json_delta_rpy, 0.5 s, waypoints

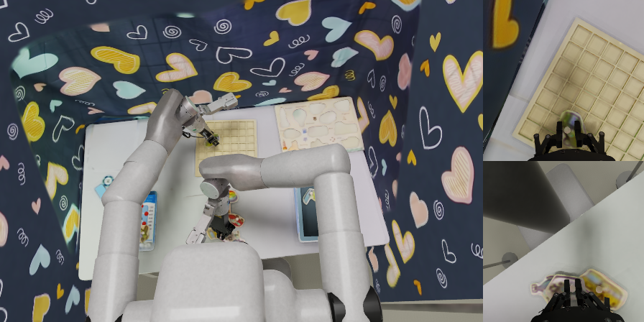R 240 25 27, -42 5 -91, 51 84 -19, 8. L 591 32 29, 13 -27 -95, -89 -45 0, 19. Camera 27 -40 1206, 36 -2 -93, -9 -100 -2

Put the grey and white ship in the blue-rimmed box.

{"right": {"position": {"x": 0.5, "y": -0.2, "z": 33.4}, "rotation": {"roll": 0.1, "pitch": 0.0, "yaw": -0.1}, "grip": 0.00}, "left": {"position": {"x": 2.0, "y": 0.5, "z": 31.1}, "rotation": {"roll": -0.2, "pitch": -0.3, "yaw": 0.2}, "grip": 0.26}}
